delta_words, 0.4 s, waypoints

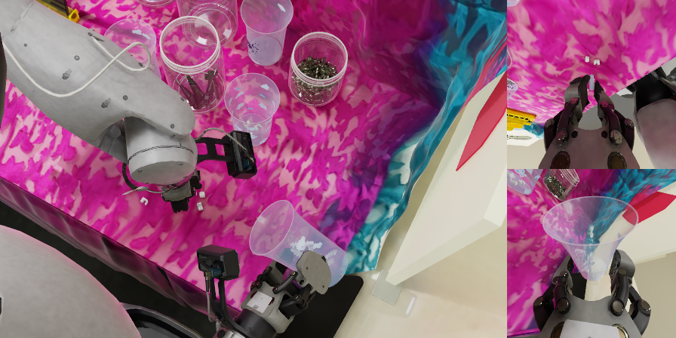R 73 831 147, 57 12 81, 55 -79 -27, 69. L -113 886 257, 1 100 0, 19 0 -98, 7. Camera 946, 0 95 32, 100 0 0

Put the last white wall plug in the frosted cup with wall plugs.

R right 0 tipaway 0 close 40 L right 40 up 110 near 25 tipnear 11 cw 15 tipright 13 close 7
